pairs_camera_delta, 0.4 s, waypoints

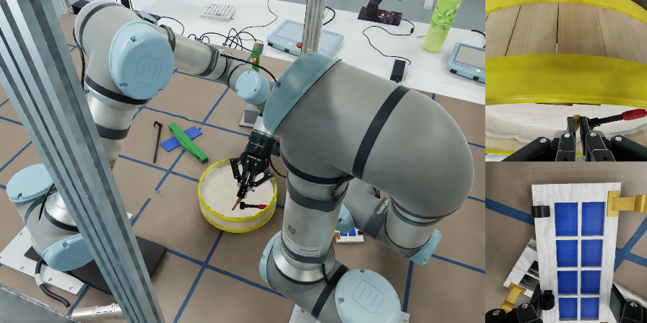R 279 121 1117, -1 42 91, -100 1 -2, 71. L -1 88 1119, -35 94 6, 88 35 -32, 9. Camera 928, 0 -68 -73

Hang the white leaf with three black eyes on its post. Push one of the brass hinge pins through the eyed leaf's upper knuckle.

R: position x=-13 y=-67 z=-29 rotation rx=+8.2 ry=-7.3 rz=-17.5 grip=-41 | L: position x=+16 y=-86 z=-41 rotation rx=+8.5 ry=+9.5 rz=-3.4 grip=-9
